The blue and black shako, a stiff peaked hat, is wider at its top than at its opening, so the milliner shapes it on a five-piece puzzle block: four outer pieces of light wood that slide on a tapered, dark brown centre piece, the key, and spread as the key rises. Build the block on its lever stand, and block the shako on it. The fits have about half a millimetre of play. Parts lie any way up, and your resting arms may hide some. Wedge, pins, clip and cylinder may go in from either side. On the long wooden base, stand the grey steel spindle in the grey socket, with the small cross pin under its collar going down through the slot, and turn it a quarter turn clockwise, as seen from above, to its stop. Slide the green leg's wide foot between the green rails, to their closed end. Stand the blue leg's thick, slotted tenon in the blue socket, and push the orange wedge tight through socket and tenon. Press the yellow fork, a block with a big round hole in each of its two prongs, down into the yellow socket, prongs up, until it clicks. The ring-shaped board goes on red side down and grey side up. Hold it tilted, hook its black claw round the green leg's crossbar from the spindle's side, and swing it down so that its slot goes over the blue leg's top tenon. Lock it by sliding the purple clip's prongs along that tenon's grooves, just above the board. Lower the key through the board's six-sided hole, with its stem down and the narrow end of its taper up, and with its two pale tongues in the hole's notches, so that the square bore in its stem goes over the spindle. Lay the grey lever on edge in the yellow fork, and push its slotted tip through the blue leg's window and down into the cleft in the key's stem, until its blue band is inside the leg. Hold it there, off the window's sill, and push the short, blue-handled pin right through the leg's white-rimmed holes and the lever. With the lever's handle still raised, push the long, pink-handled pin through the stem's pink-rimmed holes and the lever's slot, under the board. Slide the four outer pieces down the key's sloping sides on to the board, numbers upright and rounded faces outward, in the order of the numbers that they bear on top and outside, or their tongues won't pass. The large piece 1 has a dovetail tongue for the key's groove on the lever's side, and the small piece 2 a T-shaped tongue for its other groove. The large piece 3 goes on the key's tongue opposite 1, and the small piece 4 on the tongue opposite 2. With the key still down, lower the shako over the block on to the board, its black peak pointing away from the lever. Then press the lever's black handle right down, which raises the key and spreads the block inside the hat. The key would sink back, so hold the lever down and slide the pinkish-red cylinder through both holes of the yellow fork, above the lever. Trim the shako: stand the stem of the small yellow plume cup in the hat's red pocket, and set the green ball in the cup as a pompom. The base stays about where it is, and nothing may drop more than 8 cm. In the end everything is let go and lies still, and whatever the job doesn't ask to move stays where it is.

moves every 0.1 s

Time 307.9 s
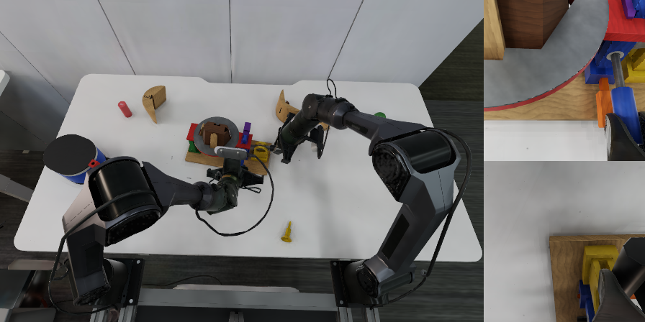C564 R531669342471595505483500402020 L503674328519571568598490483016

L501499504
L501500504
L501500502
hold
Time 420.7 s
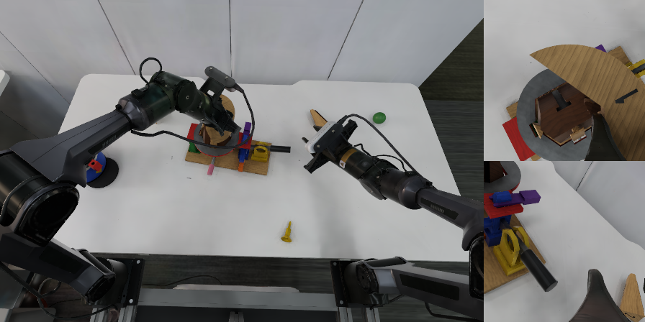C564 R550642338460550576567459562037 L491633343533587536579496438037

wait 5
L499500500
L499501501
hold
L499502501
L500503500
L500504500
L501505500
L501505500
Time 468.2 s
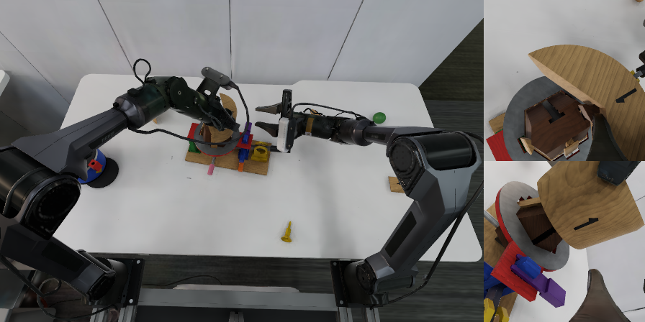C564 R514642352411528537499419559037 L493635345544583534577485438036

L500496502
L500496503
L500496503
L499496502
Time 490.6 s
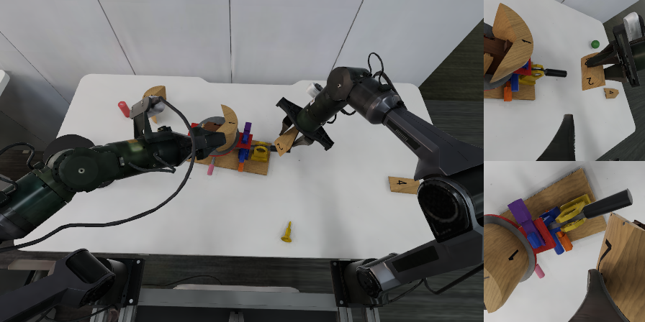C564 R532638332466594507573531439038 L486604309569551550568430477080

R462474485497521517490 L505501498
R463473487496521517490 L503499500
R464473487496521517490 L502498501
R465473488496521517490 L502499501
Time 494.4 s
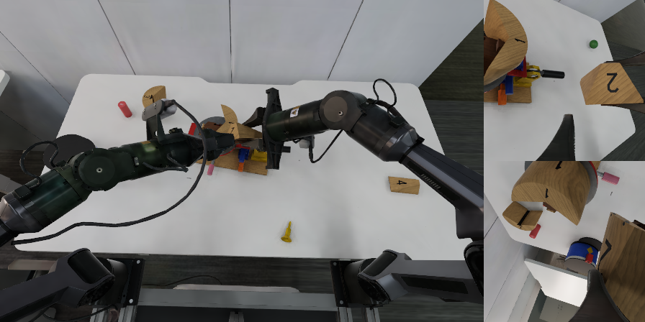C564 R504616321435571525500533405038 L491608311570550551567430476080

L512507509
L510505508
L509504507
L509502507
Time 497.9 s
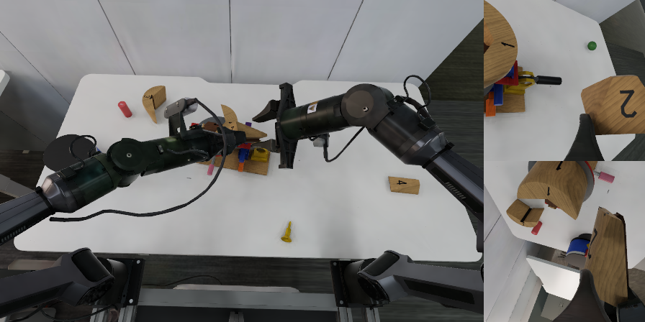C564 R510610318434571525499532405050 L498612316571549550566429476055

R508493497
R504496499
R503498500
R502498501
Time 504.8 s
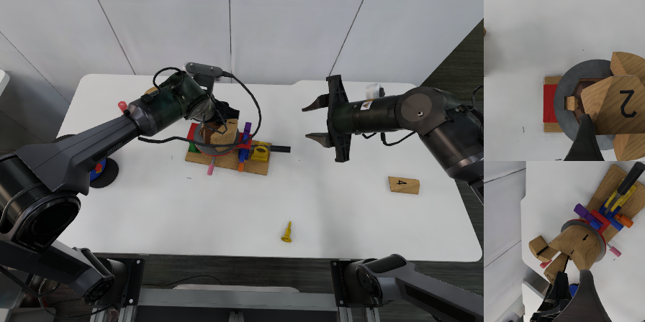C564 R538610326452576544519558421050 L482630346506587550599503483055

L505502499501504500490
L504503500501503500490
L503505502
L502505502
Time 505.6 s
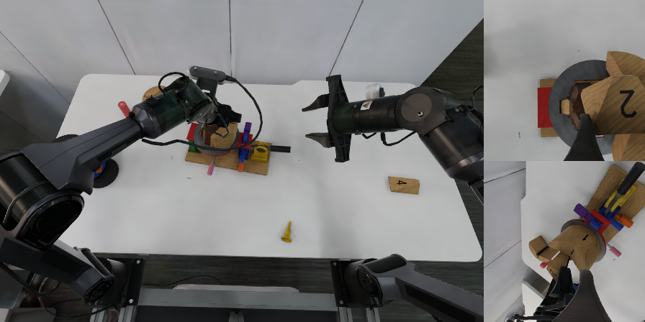C564 R538610326452576544519558421050 L484633346508586550598503480055

L499500502
L498500501
L498500501
L498499501
L498499502
L499499501
hold
L500499501
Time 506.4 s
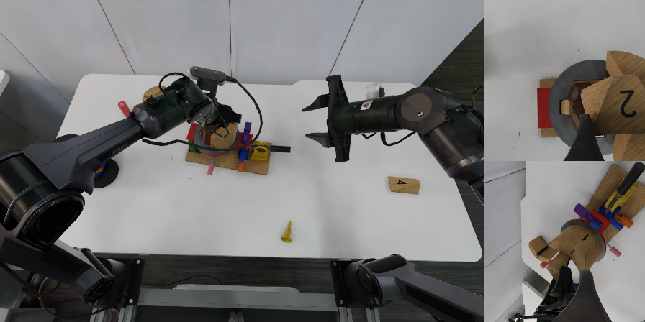C564 R538610326452576544519558421050 L484633346508586550598503480055

hold
L500500501
L500501502
L500502502
L500503502
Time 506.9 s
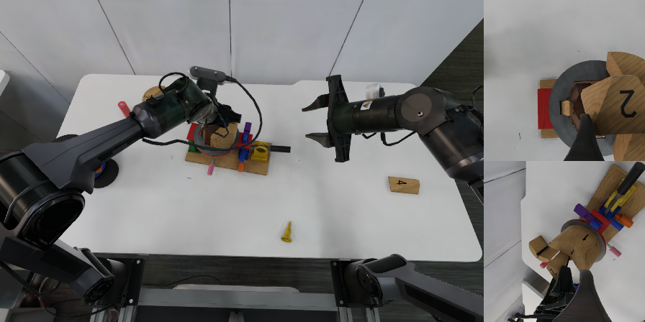C564 R538610326452576544519558421050 L484633347508586550598503480055

L500503502
L500504501
L500505501
L500506502
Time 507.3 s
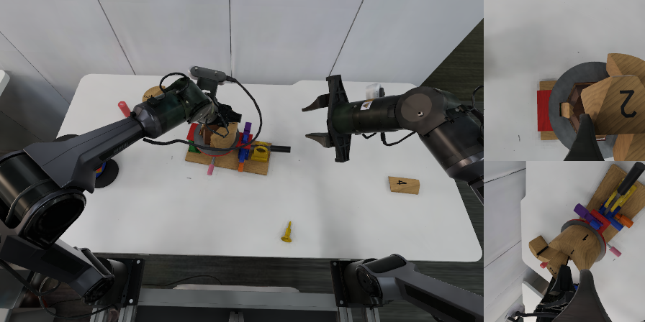C564 R538610326452576544519558421050 L484634347508586550598503479055

L500506501
L500504500
L500503500
L500502500
L500502500
L500502499
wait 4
L500504501
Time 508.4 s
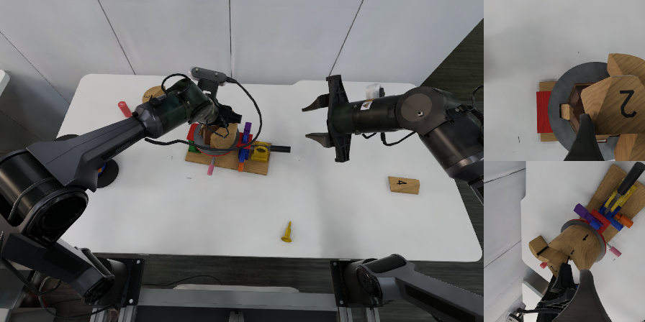C564 R538610326452576544519558421050 L484635348508586550598503479055

L500507502
L500508502499500501490
L501509502
L501508503
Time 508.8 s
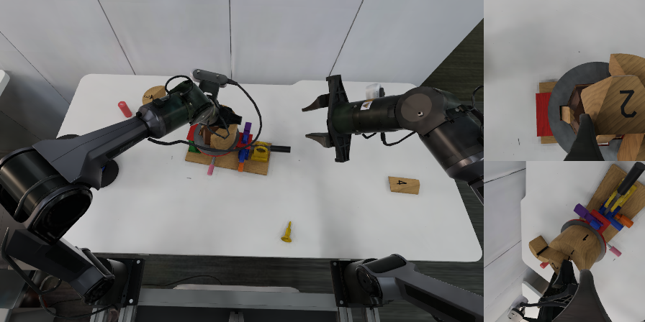C564 R538610326452576544519558421050 L484637348507586550598504478055

L501506502
L500503501
hold
hold
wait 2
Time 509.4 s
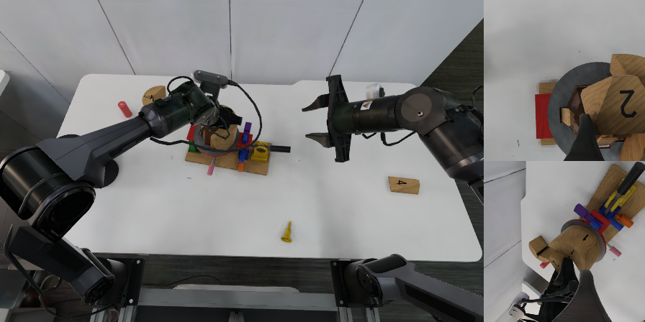C564 R538610326452576544519558421050 L484638349507586550598504478055

L500500500500500500514
L500500500500499500514
L500500500500499500512
hold
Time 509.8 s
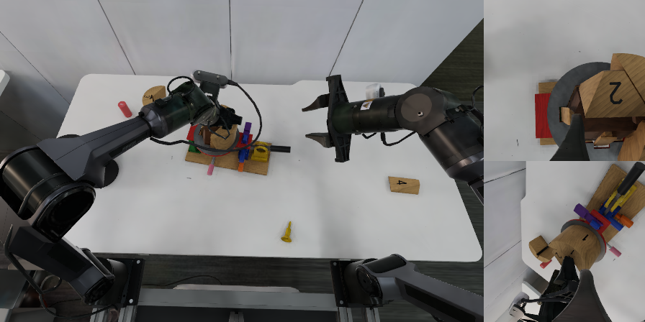C564 R538610326452576544519558421050 L484638349507586550598504479067

hold
hold
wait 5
L500490494
L500480488500501499500
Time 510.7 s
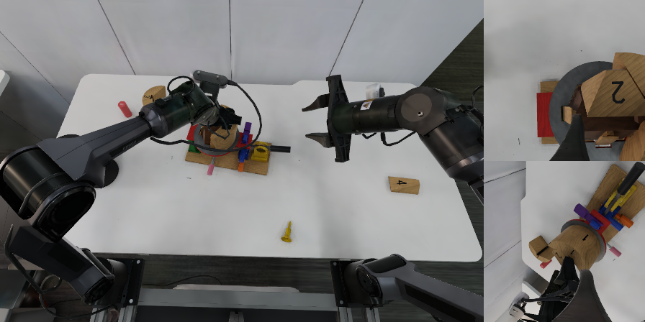C564 R538610326452576544519558421050 L483638349506587549598505480067

L495475490500498499500
L493472494501497499500
L485483507500493499500
L477494517500491500500
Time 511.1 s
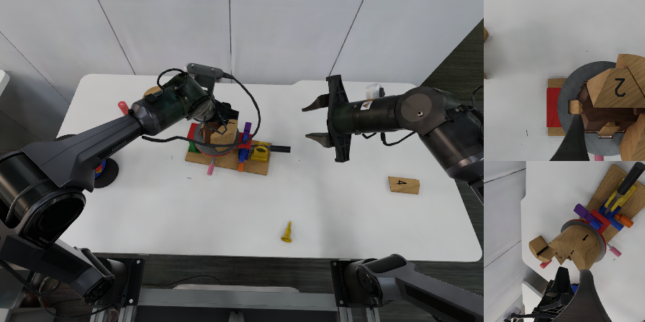C564 R538610326452576544519558421050 L480632348504586550599505484067

L471502524500489500500
L467509526499488500493
L466512525499489500493
L467511524500490500500
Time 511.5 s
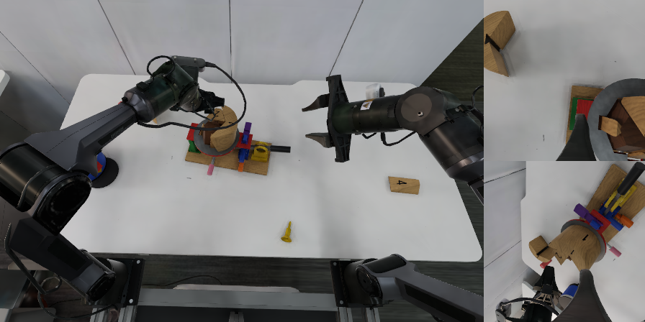C564 R538610326452576544519558421050 L469634357496587549600506498062

L467511523501491500500
L468511523501492500500
L467511523501492499500
L466512522501492499500
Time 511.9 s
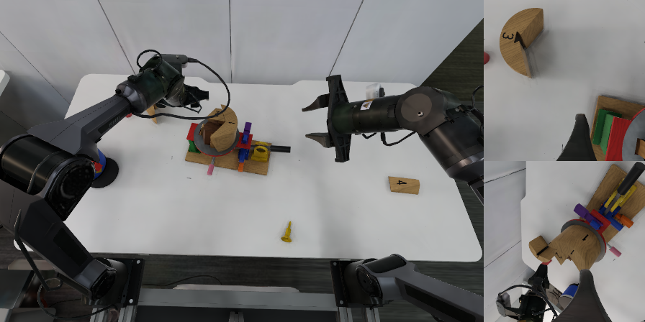C564 R538610326452576544519558421050 L457639364490587548599506509061

L465513521502492500500
L465514520502493500500
L465515519502493500500
L464515517501493500500
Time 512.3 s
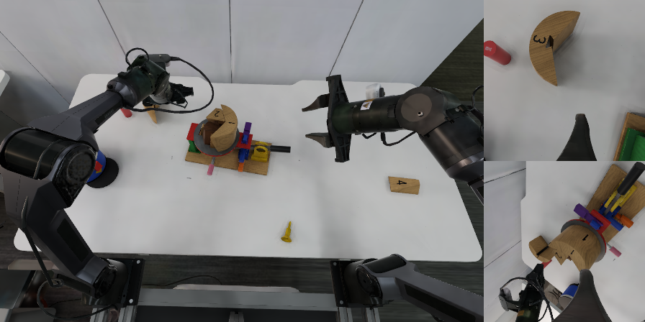C564 R538610326452576544519558421050 L445644369485587546598507518061

L464515516501493499500
L465515515501494499500
L470514513502496500500
L475513511502497500500
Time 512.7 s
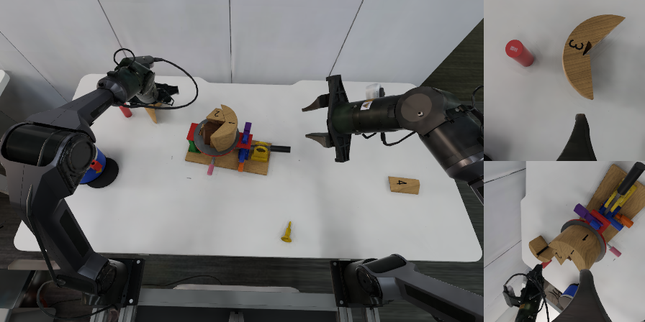C564 R538610326452576544519558421050 L433650373481587545596507527061

L484509508
L487509507501499500500
L490508506
L490508505
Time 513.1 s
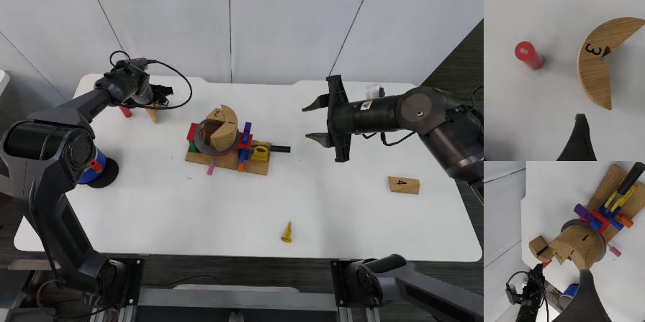C564 R538610326452576544519558421050 L428653375480587544595507529061

L491505506502500500500
L493504506
L496503504
L496504504
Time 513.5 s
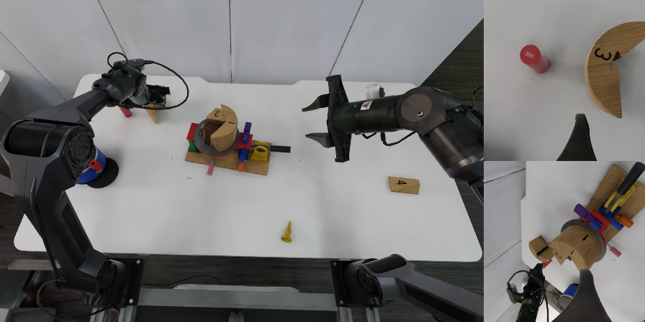C564 R538610326452576544519558421050 L425655376479587545595507530061

L496505504
L495505505
L497503504
L500501504
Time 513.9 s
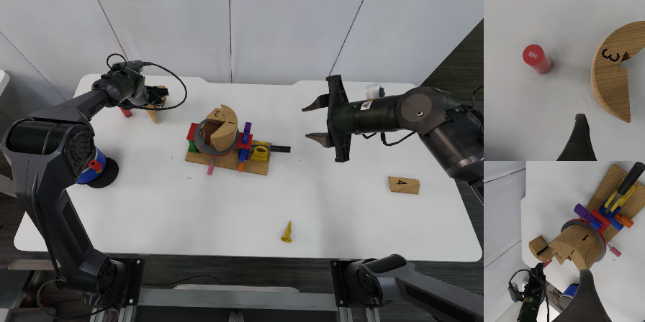C564 R538610326452576544519558421050 L424657376479587544595507531061

L502499503
L502498503
L502498503
L502498503
L501498502
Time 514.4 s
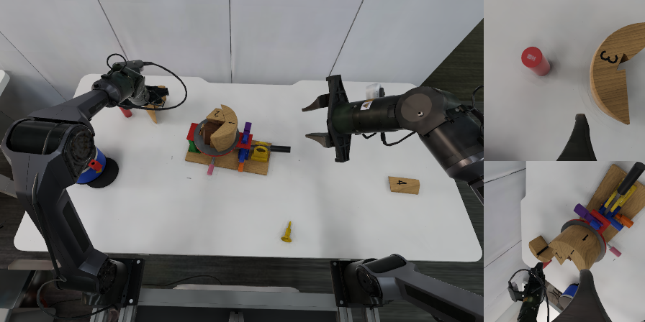C564 R538610326452576544519558421050 L424656377480587545595507530061

L501499501
hold
hold
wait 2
L498510504500499499500
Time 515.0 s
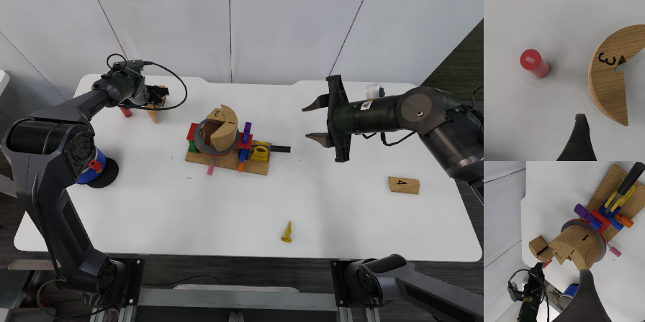C564 R538610326452576544519558421050 L424656377480586546595507529061

L496521508
L495528512499498499500
L495527513
L496518510
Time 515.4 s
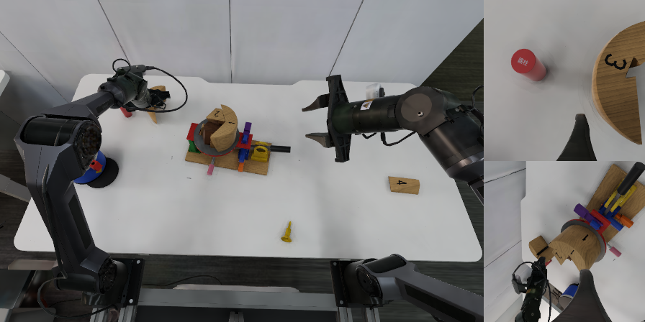C564 R538610326452576544519558421050 L423664380480587545595506530061

L496513510
L496511509
L496510509
L497508506
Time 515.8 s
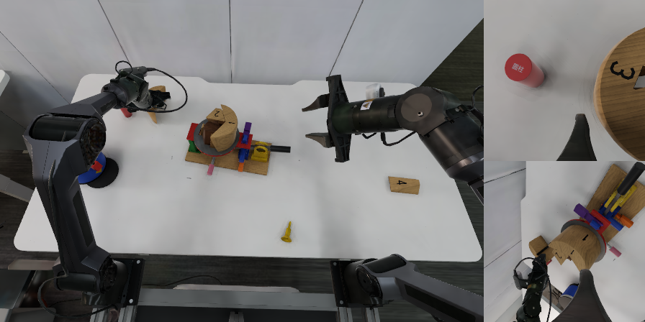C564 R538610326452576544519558421050 L422668383480587545595506530061

L498507505
L498507505
L497507506501500500500
L497506507
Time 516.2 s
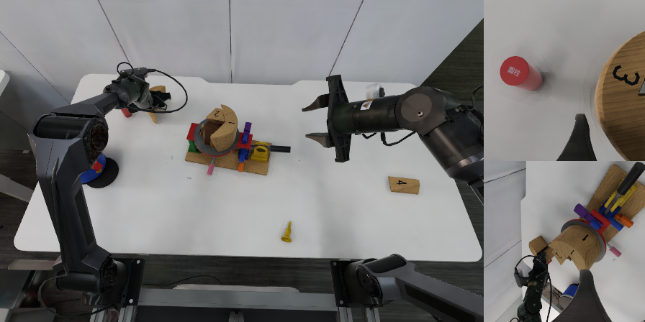C564 R538610326452576544519558421050 L421670384481587545595505530061

L496506507
L497504505
L499503503
L500501501501500500460
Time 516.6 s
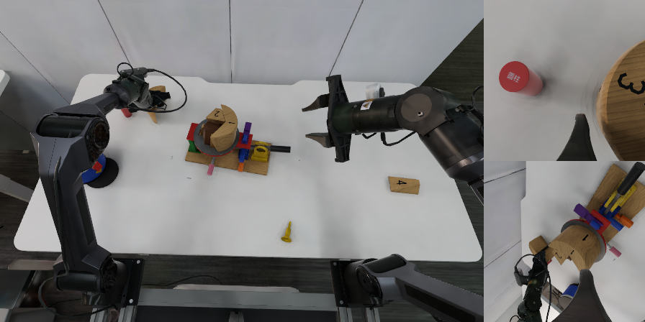C564 R538610326452576544519558421050 L421671386481587546595505531054

L500501501501500500460
L500501501500500500460
L500502499500500500465
L499502499500500500464
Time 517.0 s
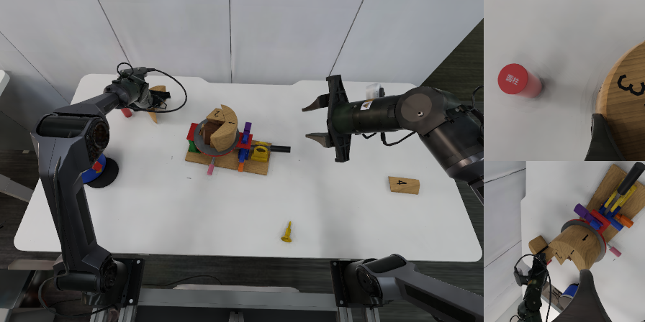C564 R538610326452576544519558421050 L421671386481587546595505531037

L499501499500500500464
L500501500
L499501499
L499501499
L500501499
L500501499
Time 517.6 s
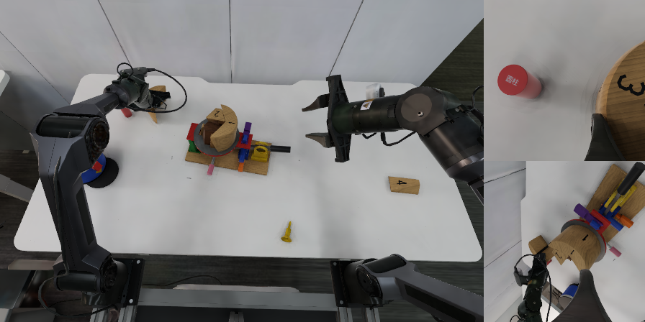C564 R538610326452576544519558421050 L421671386481586547595505530037

L500492500
L500484500
L502475496
L505466494498499501490
L515462487498499501490
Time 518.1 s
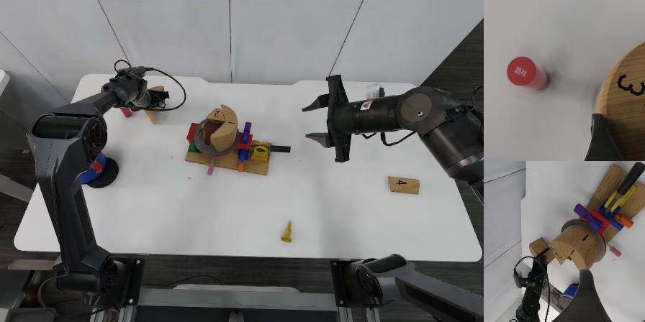C564 R538610326452576544519558421050 L420668383480588543595507531037

L523461482498498501490
L531463479499499501490
L534466476499498501490
L533468475499498502490
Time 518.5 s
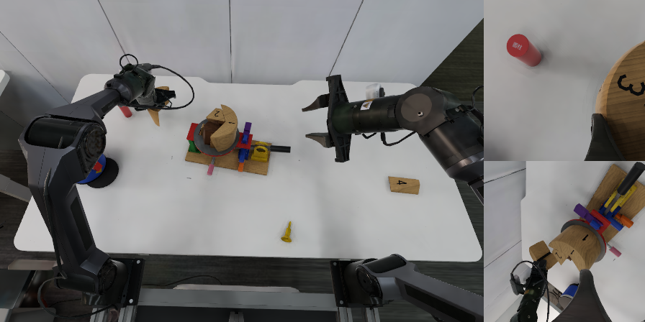C564 R538610326452576544519558421050 L429660376478589539594510532037

L532468474499498502490
L522473483
L522473482501498502490
L524472480501498502490
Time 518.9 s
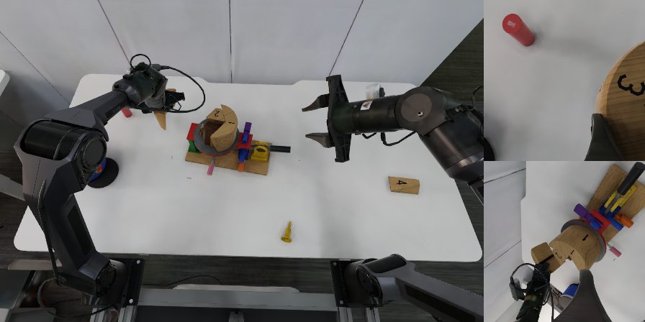C564 R538610326452576544519558421050 L437655369475590537594513533037

L528469475501498503490
L522473482
L521472482
L522471479503499501490
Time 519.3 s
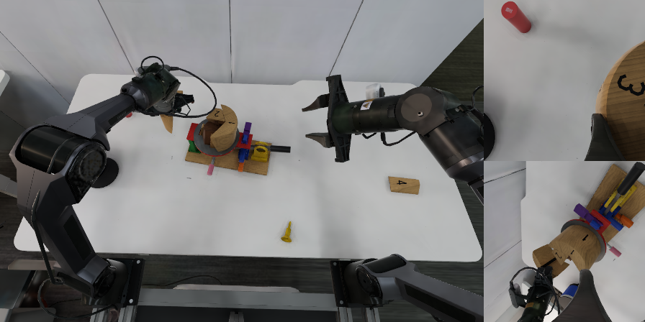C564 R538610326452576544519558421050 L444650363473589536593514533037

L526468475503499502490
L521473482503499501490
L526469478504500501490
L532463471505500500490
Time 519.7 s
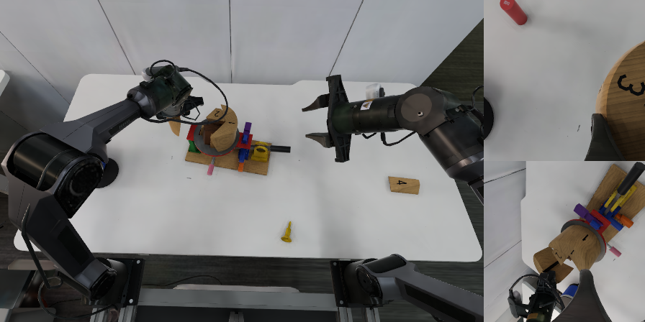C564 R538610326452576544519558421050 L453643356472588538593515533037

L539458467506501499490
L542457468506502498490
L534467478505502497490
L524475487504501497490
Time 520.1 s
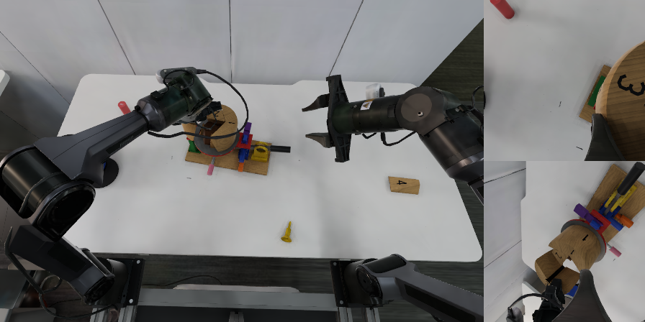C564 R538610326452576544519558421050 L466634346475587543595512530037

L517480494504501497490
L513482496504501497490
L512483496503501497490
L508484498503500498490
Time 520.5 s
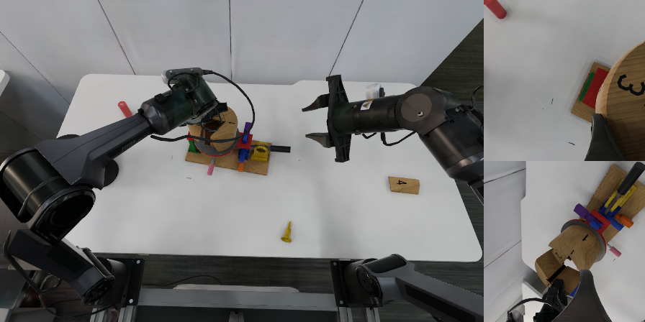C564 R538610326452576544519558421050 L469633345477587544595511528037

L508485499503500498490
L509487499503500497490
L511489500503500497490
L511490500502500497490
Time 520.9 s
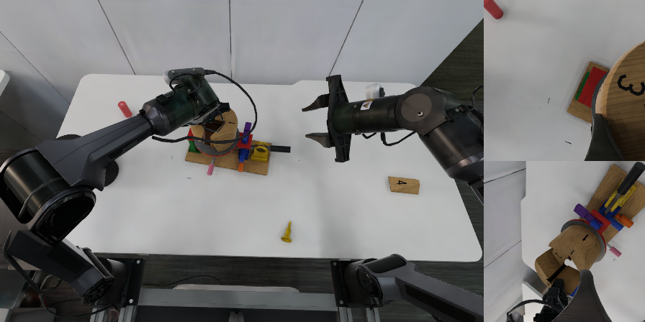C564 R538610326452576544519558421050 L471632345478587545596510528037

L508489500502500498490
L506490500
L505492500
L505492500
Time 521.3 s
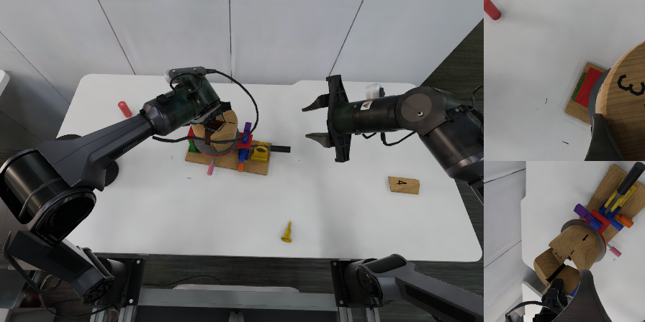C564 R538610326452576544519558421050 L472631345479586546596509527037

L505492500
L503493500
L501496499
L500498499
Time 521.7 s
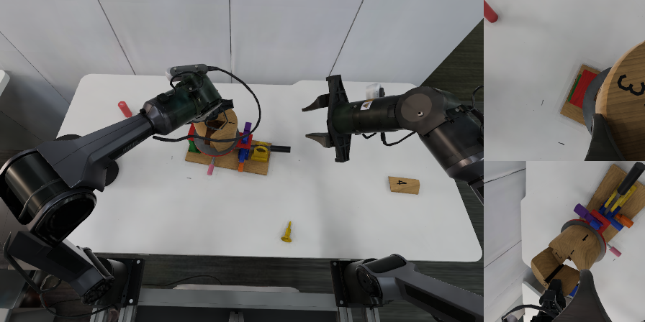C564 R538610326452576544519558421050 L473630345480586547596507527037

hold
hold
hold
hold
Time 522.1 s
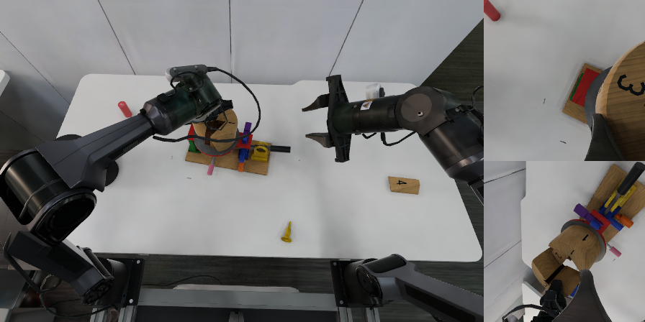C564 R538610326452576544519558421050 L473630345479586546596508528037

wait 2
L500498500501500498490
L500498500
L500498501
L499499501501500498490
hold
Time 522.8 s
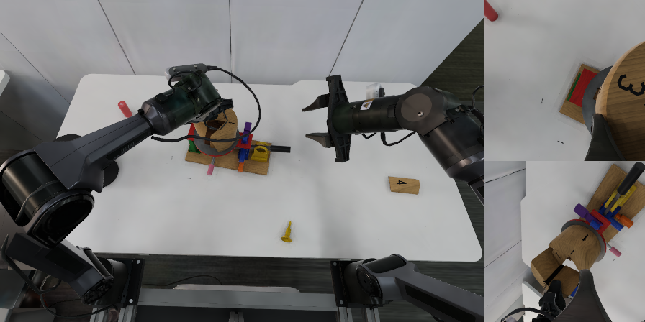C564 R538610326452576544519558421050 L473629345481586547596506528037

hold
hold
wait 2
L501501500
L503502500
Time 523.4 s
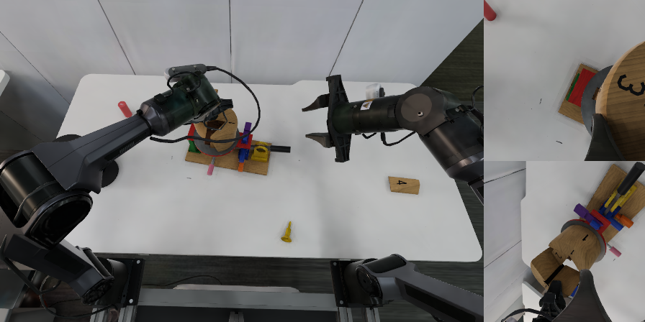C564 R538610326452576544519558421050 L473629345482586547596505528037

L504503499501501500490
L504504499
L504504500501502501490
L505503500501503502490
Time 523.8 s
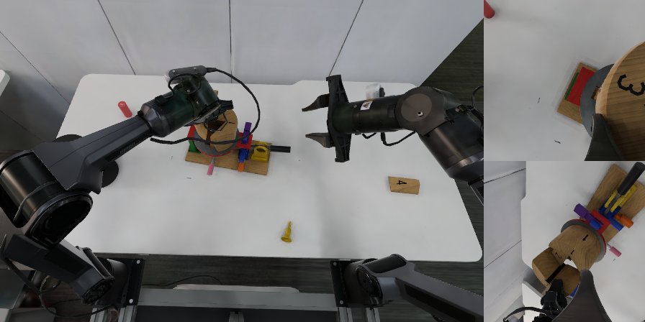C564 R538610326452576544519558421050 L474630345482586547596504528037

L506502500501503502490
L506503500501503502490
L504506500
L503508501
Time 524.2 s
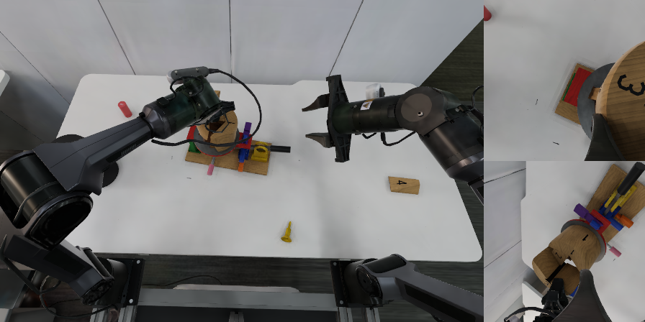C564 R538610326452576544519558421050 L475631345483586549596504527037

L501508501
L501508501
L500507501
L500505501
